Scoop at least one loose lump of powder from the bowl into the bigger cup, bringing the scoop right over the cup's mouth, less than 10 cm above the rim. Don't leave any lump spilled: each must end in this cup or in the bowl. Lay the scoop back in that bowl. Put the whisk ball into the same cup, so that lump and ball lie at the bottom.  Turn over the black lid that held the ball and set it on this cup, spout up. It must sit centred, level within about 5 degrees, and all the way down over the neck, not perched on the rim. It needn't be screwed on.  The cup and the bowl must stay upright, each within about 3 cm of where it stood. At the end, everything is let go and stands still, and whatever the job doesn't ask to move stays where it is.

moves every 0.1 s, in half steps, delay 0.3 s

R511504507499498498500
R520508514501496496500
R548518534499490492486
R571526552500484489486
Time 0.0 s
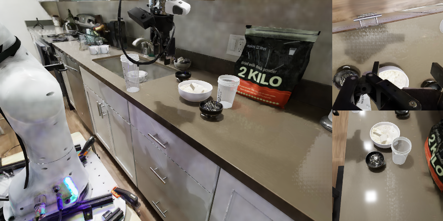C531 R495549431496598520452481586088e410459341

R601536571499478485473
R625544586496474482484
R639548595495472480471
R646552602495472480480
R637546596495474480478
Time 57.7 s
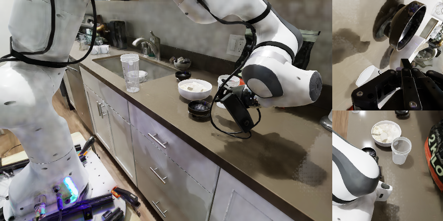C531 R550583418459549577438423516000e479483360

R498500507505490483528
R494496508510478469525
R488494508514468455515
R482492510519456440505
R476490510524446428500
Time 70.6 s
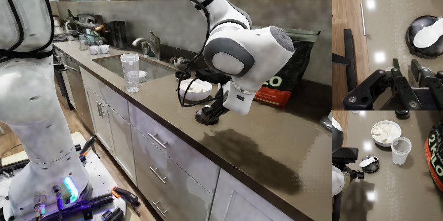C531 R538591391474587543586500552027e455466360

R503498501
hold
hold
hold
hold
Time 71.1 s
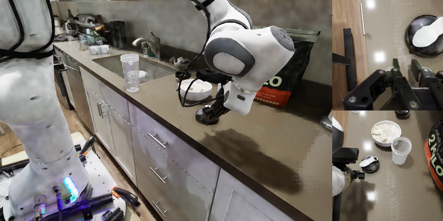C531 R539591391475587543585500552027e455466360

R500494500501490496500
R500488500500480489500
R499480504502456476507
R500472511505436465507
R502472523506420456511
R502474535504412452505
R501480544504406452510
R499486547502402453505
R498492547499400456511
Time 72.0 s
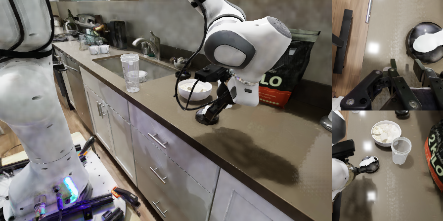C531 R540588393477591535564487576038e454466361

R499494545498398458506
R498494543497396461511
R500494542496396465505
R502492542495396468510
R504490543492394471505
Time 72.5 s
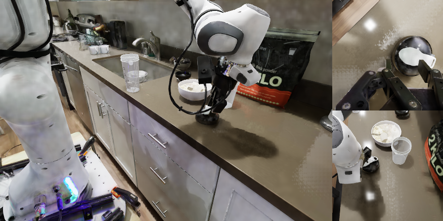C531 R542587403484596522502478598051e451465363

R509490544491394474511
R510490547490394476506
R513498542489402481509
R514506540488410483500
R514522527492436488500
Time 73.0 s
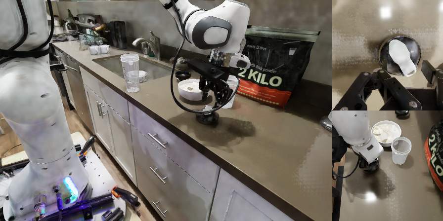C531 R543586411492599509439488578065e450465366

R512534517495456493500
R511542507499474496500
R509544501499484496500
R508536499499490498500
R504528501501492497500
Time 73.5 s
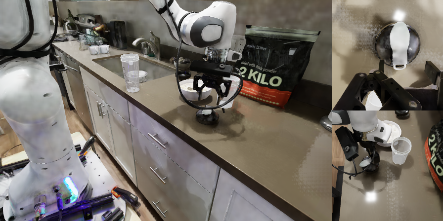C531 R543588417498600500411498545072e451466369

R504516501501492497500
R503506501501494497500
R501502502501494497500
R501500502501494497500
R501500502501494497460
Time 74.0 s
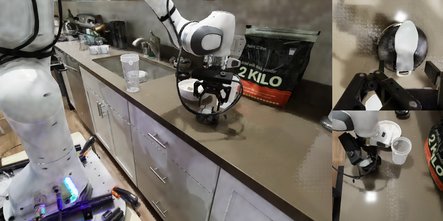C531 R544594417498600499409499542072e453468371

R503500501502494499460
R500500500502496499460
R499500498502498499460
R499500498502498499460
R499500496502500499462
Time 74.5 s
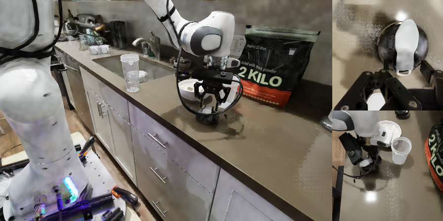C531 R544594418499600499409499541053e453468371

R497502497500500500464
R497502497500500500464
R495502498500500500464
R495502498
R495502498
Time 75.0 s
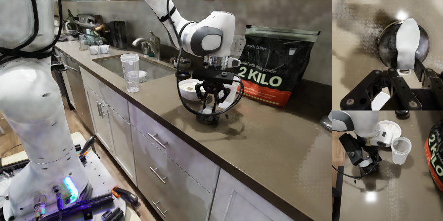C531 R545594418500600500408500540036e454468371

R495502498
R495502498
R495494498
R495486498
R489462504
R484438510
R472402523501504502490
R460374531
R449352541498508501490
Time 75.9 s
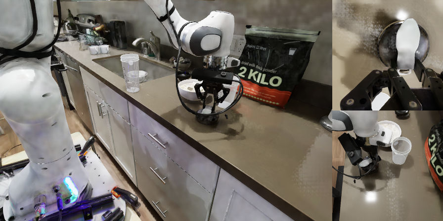C531 R544593418500600500408500540036e452467370

R441342548498508501490
R432342555498510501490
R429348559496510501490
R422364563496510501490
R418380569496510501490
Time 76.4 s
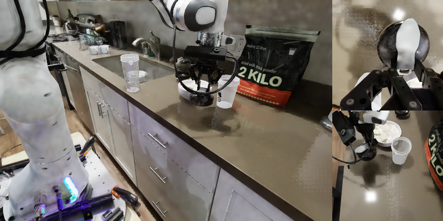C531 R536573424500600501409499541036e443463364

R407400579496510501490
R401414586496510501490
R394424592496512501490
R391430595496512501490
R389436596496512501490
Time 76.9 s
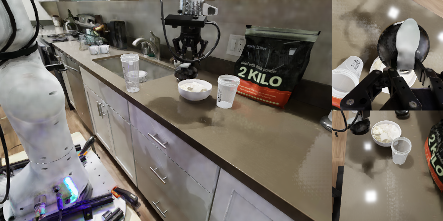C531 R520552438500600502410499544036e432459359

R387440596496510501490
R388452598496510501490
R388460598497510503490
R398474591497510503490
R411484584497510503490
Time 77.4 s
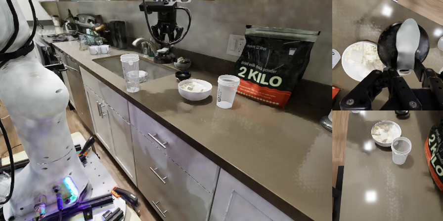C531 R498543456500600501412500547036e427459359

R435490567497510503490
R455492554497508503490
R479490537497506503490
R494486525497506503490
R502484518497506503490
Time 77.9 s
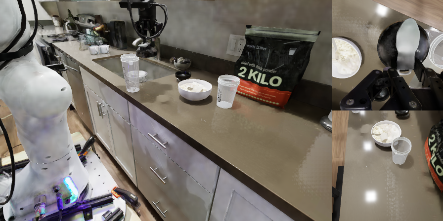C531 R479541470501600502413500550036e425459362

R503484516497504503490
R503482514
R502482512
R502484512
R501488510
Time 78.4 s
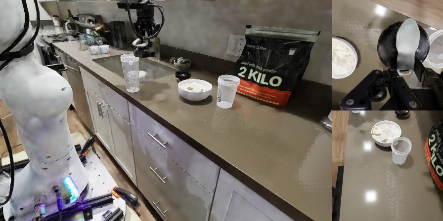C531 R477542472500600501414500551036e426459363

R501492508
R499496504
hold
hold
hold
